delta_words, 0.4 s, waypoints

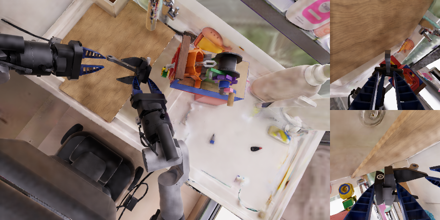R 19 647 162, -24 48 84, -93 -37 -5, 42. L -118 625 208, 81 56 18, 26 -62 74, 28. Camera 743, 15 98 8, 99 -15 0

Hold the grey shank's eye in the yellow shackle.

R left 7 away 10 cw 1 tipleft 2 close 42 L right 0 tipaway 0 open 1
